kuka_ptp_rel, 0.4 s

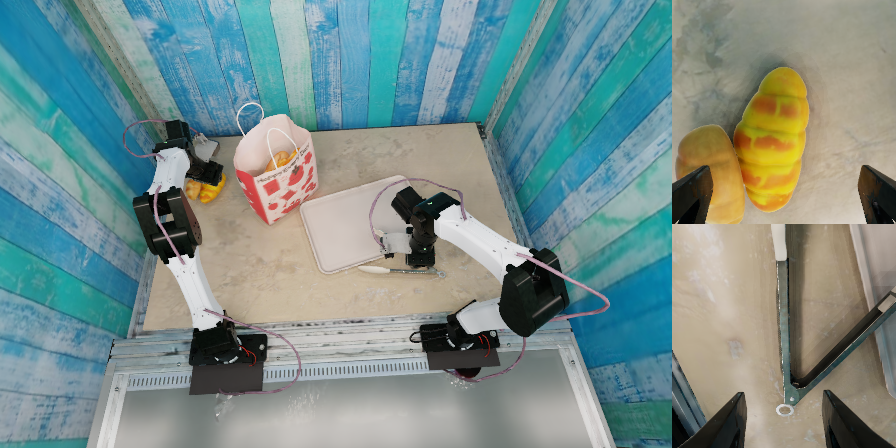R joints 29 78 57 -69 0 -54, 185 -200 103, -1 0 -100, 99 -11 -1, 37. L joints 12 126 107 -48 6 30, 513 393 96, 41 -2 -91, -31 -95 -11, 73. Camera -190 11 980, 49 -1 -87, -5 -100 -2

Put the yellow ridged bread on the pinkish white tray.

R: PTP_REL {A1 0.79, A2 3.40, A3 -9.72, A4 14.91, A5 -0.03, A6 -0.24}
R: GRIP(36.4)
L: PTP_REL {A1 0.36, A2 7.67, A3 4.29, A4 3.74, A5 1.90, A6 4.58}
L: GRIP(71.8)
